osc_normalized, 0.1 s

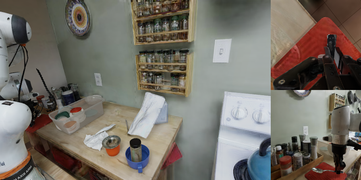R 224 454 38, -2 -1 -100, -75 66 1, 14. Camera -64 -598 518, 78 52 -35, 53 -85 -8

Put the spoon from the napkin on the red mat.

[0.002, 0.001, -0.026, 0.000, 0.000, 0.000, 1.00]
